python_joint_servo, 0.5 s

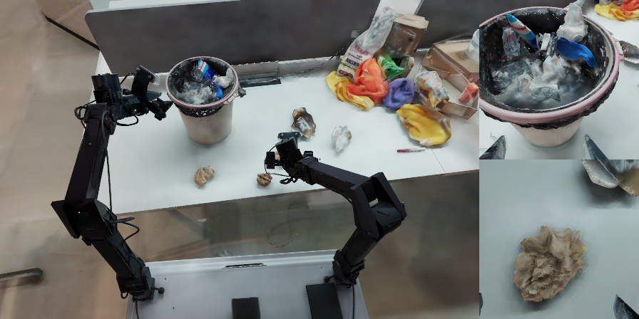R joints 24 92 52 -9 21 22, 397 -185 76, 68 -7 -73, -8 -100 2, 88. L joints 0 100 104 -39 38 24, 482 210 320, 64 -61 -47, -67 -74 3, 52. Camera -158 13 957, 54 -2 -84, -7 -100 -1
right.servo_j([0.421, 1.607, 0.912, -0.160, 0.363, 0.380])
right.gripper.move(0.088)
left.servo_j([-0.002, 1.745, 1.808, -0.676, 0.660, 0.411])
left.gripper.move(0.052)

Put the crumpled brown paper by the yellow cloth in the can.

right.servo_j([0.413, 1.640, 0.921, -0.135, 0.357, 0.387])
left.servo_j([-0.012, 1.829, 1.977, -0.803, 0.677, 0.454])
left.gripper.move(0.051)
